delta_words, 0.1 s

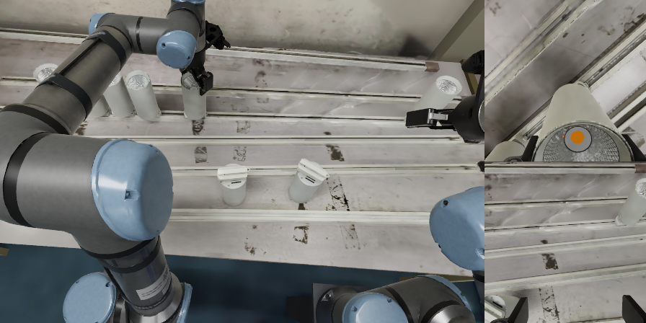R 387 479 310, 6 88 47, 100 -2 -9, 88. L -140 709 594, -9 100 0, 72 6 -69, 77. Camera 892, 1 91 42, 100 -2 0

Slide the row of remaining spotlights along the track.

L right 21 down 1 near 1 tipaway 0 close 40
